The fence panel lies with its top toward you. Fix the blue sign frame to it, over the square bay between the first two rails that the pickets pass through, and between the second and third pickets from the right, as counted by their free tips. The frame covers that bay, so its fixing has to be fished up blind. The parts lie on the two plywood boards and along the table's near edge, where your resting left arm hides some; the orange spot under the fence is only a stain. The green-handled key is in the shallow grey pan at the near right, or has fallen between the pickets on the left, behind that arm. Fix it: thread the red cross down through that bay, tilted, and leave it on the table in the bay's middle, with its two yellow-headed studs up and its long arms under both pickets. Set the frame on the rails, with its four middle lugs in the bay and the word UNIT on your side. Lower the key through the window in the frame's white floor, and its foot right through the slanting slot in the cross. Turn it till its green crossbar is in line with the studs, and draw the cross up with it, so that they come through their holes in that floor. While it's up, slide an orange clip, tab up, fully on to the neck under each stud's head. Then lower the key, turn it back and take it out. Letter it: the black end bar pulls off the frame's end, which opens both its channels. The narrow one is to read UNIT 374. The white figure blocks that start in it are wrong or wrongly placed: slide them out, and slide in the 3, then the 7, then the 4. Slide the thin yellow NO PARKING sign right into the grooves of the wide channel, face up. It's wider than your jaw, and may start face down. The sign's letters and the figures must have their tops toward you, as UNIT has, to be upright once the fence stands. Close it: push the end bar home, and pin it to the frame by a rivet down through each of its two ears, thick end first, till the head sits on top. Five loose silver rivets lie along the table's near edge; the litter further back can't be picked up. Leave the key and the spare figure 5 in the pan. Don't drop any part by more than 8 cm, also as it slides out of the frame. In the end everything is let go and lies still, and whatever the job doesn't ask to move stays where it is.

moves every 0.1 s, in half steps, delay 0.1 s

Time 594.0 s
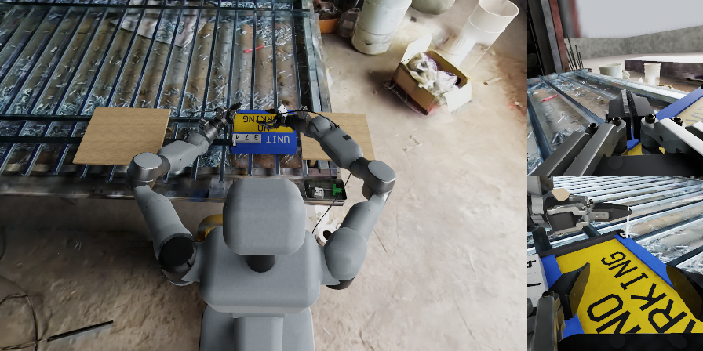C559 R504755490420535549553500585080e605712374 L482752507562496579579499438002e406708377

L470504513
L475504510
L487506504
L494510501
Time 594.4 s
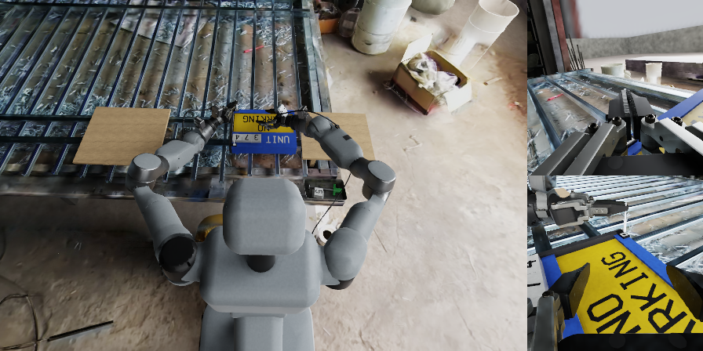C559 R504755490420535549553500585080e605712374 L477752509561496579579499439002e406709377

L498514500
L500514500
L500512500
L500512500
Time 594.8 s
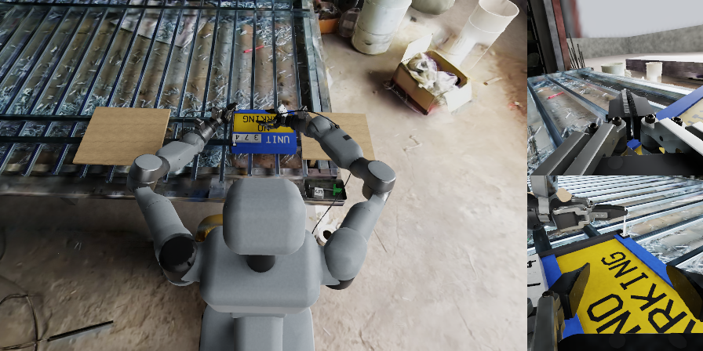C559 R504755490420535549553500585080e605712374 L477755509561496579579499439002e406711377

L500508500
hold
hold
hold
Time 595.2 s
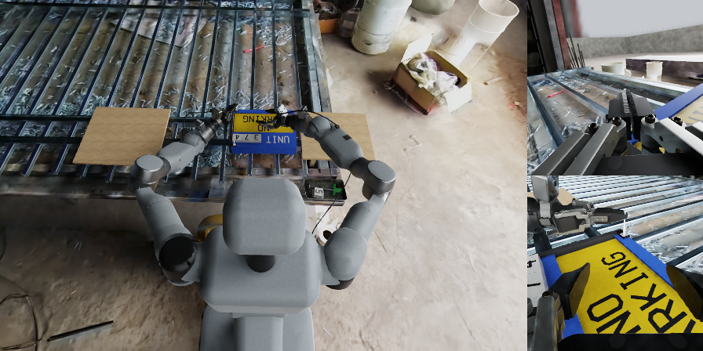C559 R504755490420535549553500585080e605712374 L477756509561496579579499439002e407712377

hold
L500506500
L500512500
L500512500
L500512500
L498512500
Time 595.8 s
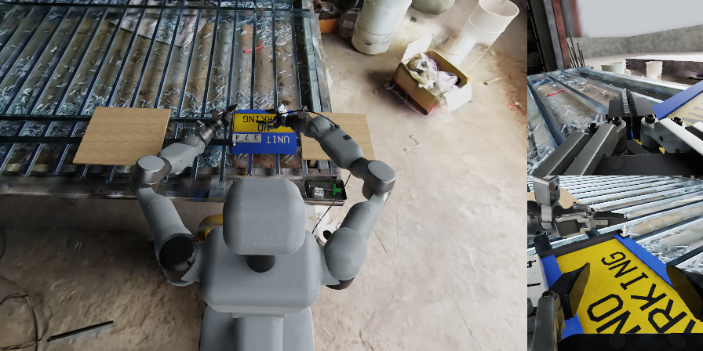C559 R504755490420535549553500585080e605712374 L476758509561496579579499439002e408713377

L500514500
L500508500500500502515
L500502500500500500515
L500500500500500500512
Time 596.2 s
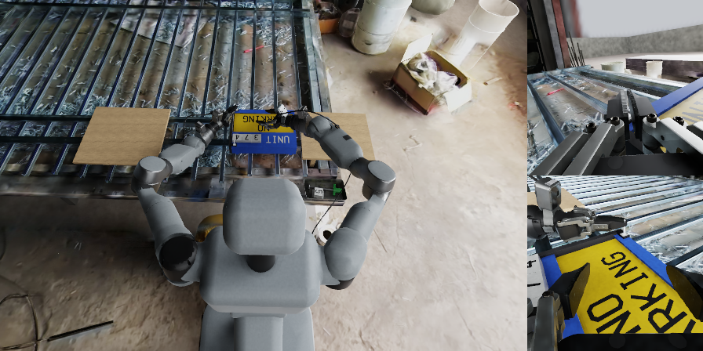C559 R504755490420535549553500585080e605712374 L477760509561496579579499439008e408714377

hold
hold
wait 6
R509492494 L495498493
R518484489 L488494486
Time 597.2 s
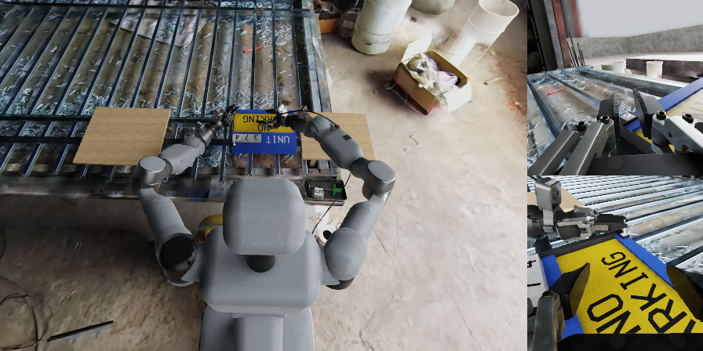C559 R504755490420535549553500585080e606712373 L476760509561496579579499439016e408714377

R537468480 L475488474
R546458472 L472484466
R550452469 L468482455
R547452466 L465480447
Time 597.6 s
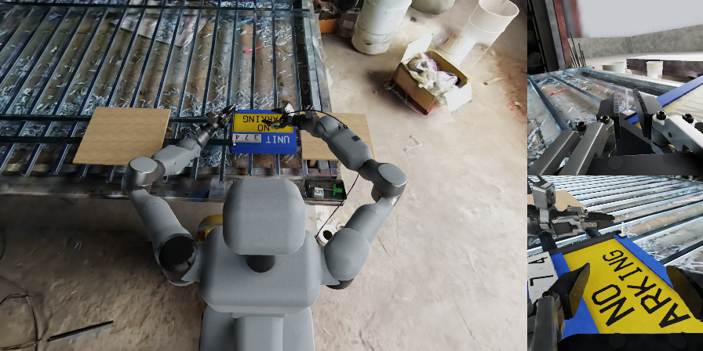C559 R513748485421535550553500585080e614709368 L471757502561496579579499439016e400709372

R543452468 L463482447
R545454468 L463482447
R545454468 L465480445
R544458470 L463482449
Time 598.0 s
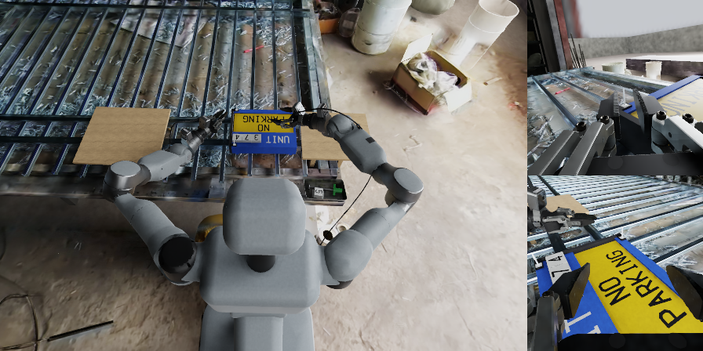C559 R523740479420535549553500585080e622705361 L462753492561496579579499439016e390704365

R525470480 L478488467
R519476483 L484492474
R519478483 L484490474
R524476488e515502479 L480490475
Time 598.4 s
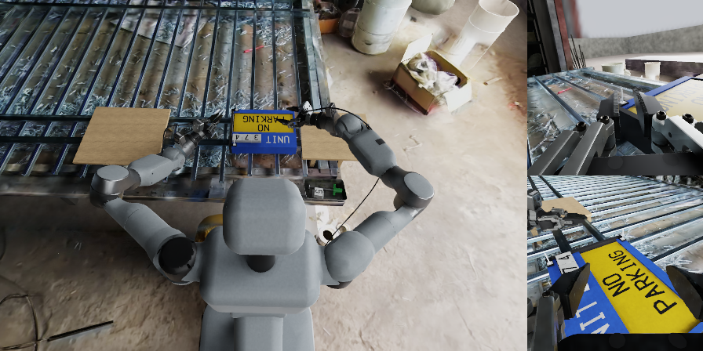C559 R528735475420535549553500585080e626703356 L459751486561496579579499439016e385701360

R518480489e512504484 L486492478
R514486489 L489494484
R513490490 L489496486
R511490492 L490496487
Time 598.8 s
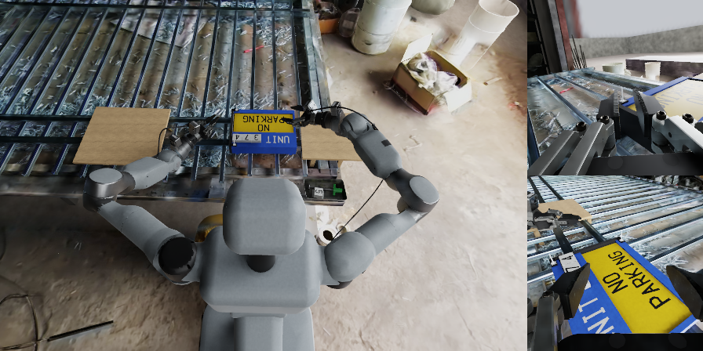C559 R531732473420535549553500585080e628703353 L456750482561496579579499439016e382700356

R511488492 L492496487
R511488492 L492494487e489506482
R511488492 L492496489e489506482
R505492495 L493498495
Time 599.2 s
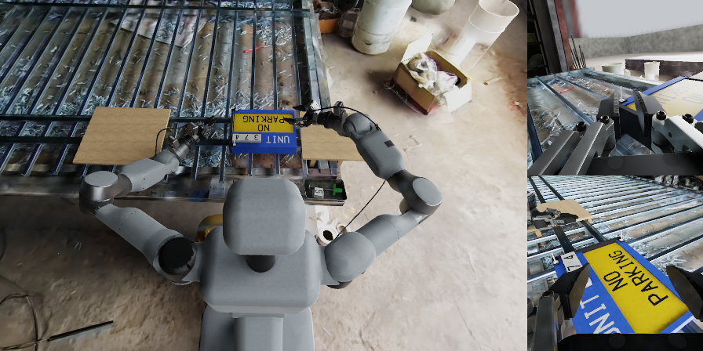C559 R533730472420535549553500585080e629702351 L454749480561496579579499439016e380700353

R502496498
hold
hold
hold
